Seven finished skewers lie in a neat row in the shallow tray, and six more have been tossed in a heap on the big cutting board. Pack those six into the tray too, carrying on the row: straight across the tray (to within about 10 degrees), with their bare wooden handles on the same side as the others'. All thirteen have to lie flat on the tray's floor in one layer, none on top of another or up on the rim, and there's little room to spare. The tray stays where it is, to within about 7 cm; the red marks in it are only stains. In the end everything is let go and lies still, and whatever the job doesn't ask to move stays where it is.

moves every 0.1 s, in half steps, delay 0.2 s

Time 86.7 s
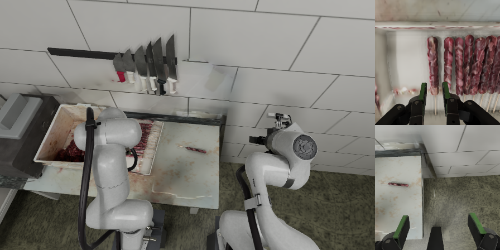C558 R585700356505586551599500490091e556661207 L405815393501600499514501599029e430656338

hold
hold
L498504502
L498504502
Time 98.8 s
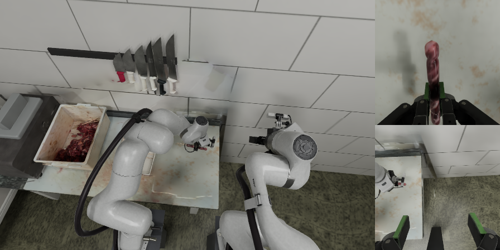C558 R585700356505586551599500490091e556661207 L518823403496600499480499402016e460675348

L435474491502446500490
L431468486504442499490
L430464482504442499490
L431464480506440499490
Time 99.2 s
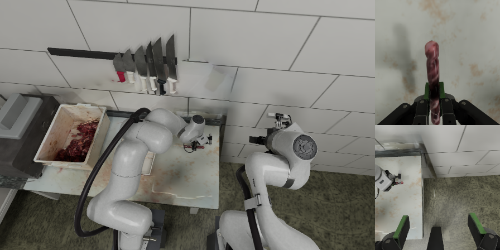C558 R585700356505586551599500490091e556661207 L511822404496600497501497400016e458673347

L429466477506440499490
L431468478506440499490
L432470476507440497490
L431474478505440497490
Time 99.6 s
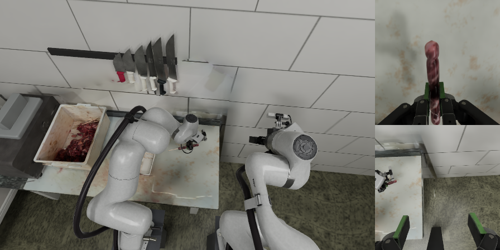C558 R585700356505586551599500490091e556661207 L500819402496600496532498405016e455667344

L429476477505440497490
L429480479504440499490
L429482479506440499490
L433482480506440499490
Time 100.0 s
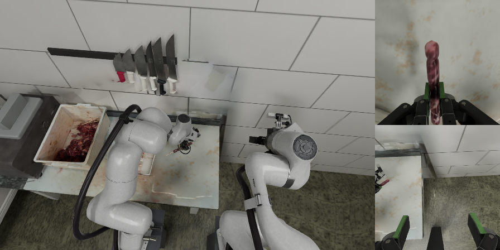C558 R585700356505586551599500490091e556661207 L491818400497600495555498416016e453664342

L435484478506440499490
L435484478506440499490
L433484480506440499490
L433484480506440499490
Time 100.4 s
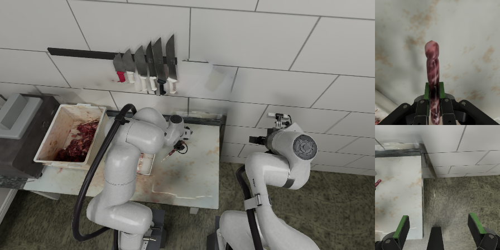C558 R585700356505586551599500490091e556661207 L481818398497600495576499435016e451661340

L432482482506440499490
L434482482506440499490
L434482482508440500490
L434482482508440500490
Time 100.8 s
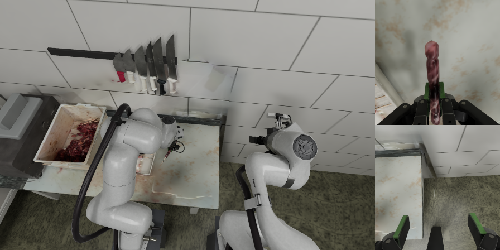C558 R585700356505586551599500490091e556661207 L470818396498600494593500463016e449659339

L434484482508440500490
L434484482506440499490
L434482482506440499490
L434482484506440499490
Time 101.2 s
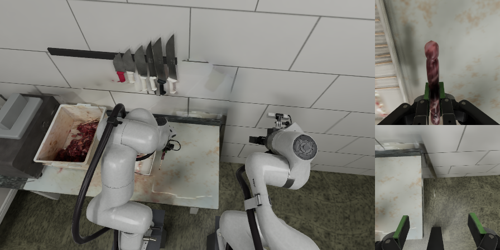C558 R585700356505586551599500490091e556661207 L460818393499600494600500490016e446657338

L434482484508440500490
L434482484508440500490
L434484484508440502490
L436484485506440501490
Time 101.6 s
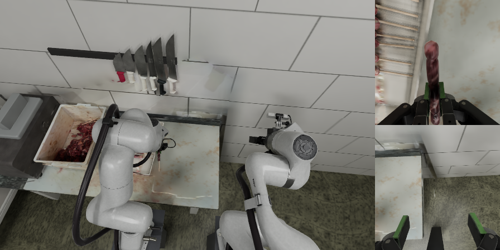C558 R585700356505586551599500490091e556661207 L450818392501600495598500519016e443656337

L436482485506440501490
L435482487506442501490
L433482486508442502490
L433482486508440502490
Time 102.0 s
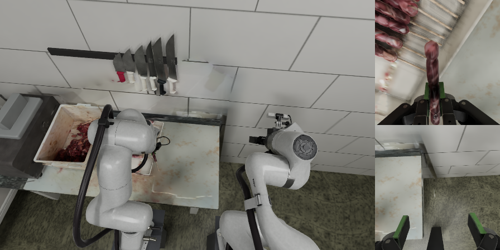C558 R585700356505586551599500490091e556661207 L441818390502600495589501545016e440655337

L433484486507440504490
L433484486505440503490
L433482488505440503490
L433482488505440503490
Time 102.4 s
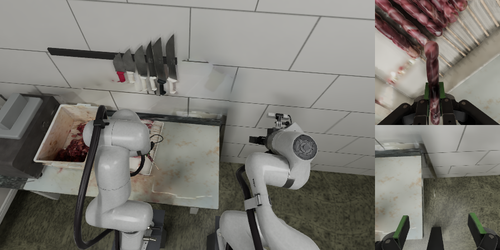C558 R585700356505586551599500490091e556661207 L431818388502600495573502569016e437655337

L431482488507440504490
L431484488507440504490
L431484488505440503490
L431486488505440503490
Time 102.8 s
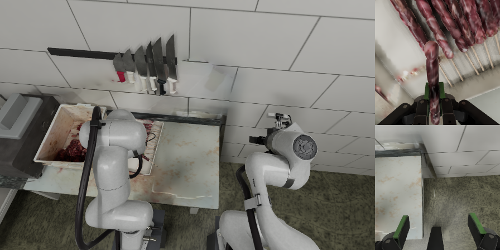C558 R585700356505586551599500490091e556661207 L423818386503600496554502584016e435654337

L431488488505440503490
L429496487505446505490
L425504487505454505490
L435520489505468505490
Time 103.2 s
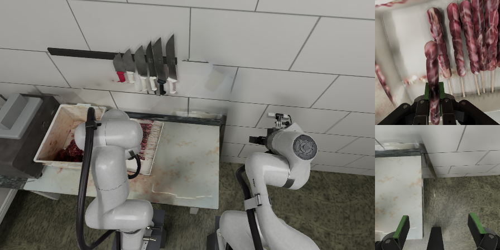C558 R585700356505586551599500490091e556661207 L412818384504600497526502597016e430655337

L445534491503480505490
L464548497503488505490
L479558504503494505490
L489564512505496505490
